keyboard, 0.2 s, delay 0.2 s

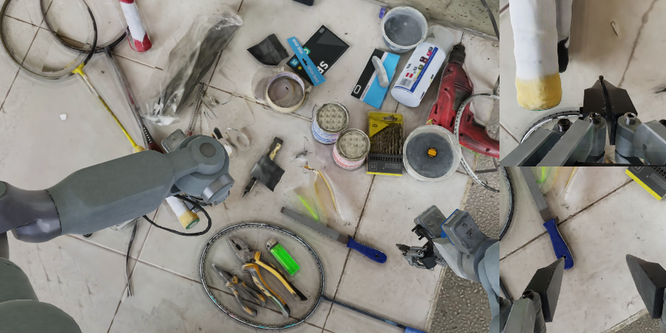R 300 1330 205, -31 90 31, 74 3 67, 56. L -81 1403 285, -1 100 0, 78 1 62, 2. Camera 1452, 0 97 25, 100 0 0

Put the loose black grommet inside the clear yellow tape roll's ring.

L> a1 x2
